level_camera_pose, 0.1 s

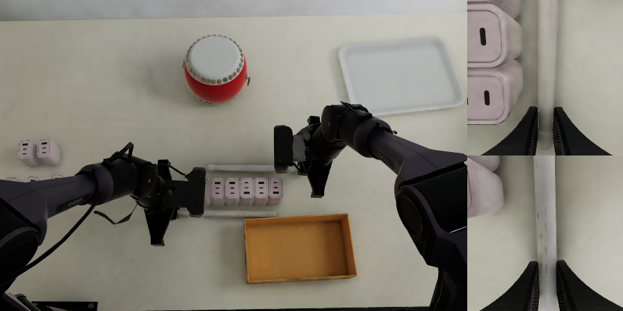R 140 830 312, -17 99 2, 2 -2 100, 12. L -129 835 220, 17 98 0, -2 0 -100, 12. Camera 858, -1 93 38, 100 1 0
R535707328483599502502498600012 L468709305517598500498500400012

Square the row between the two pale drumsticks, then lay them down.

R551708328483599501501499600000 L468710305517598500499500400000
